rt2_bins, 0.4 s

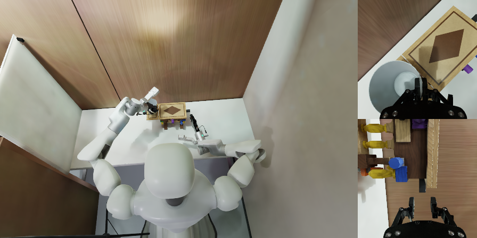R 572 -144 147, 97 23 0, 0 1 100, 29. L 611 103 254, 51 -39 -77, -70 -70 -11, 4. Camera -136 -29 1298, 52 -2 -85, -7 -100 -3

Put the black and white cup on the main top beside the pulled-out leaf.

0 128 128 128 128 128 128 145 128 128 127 128 128 128 253
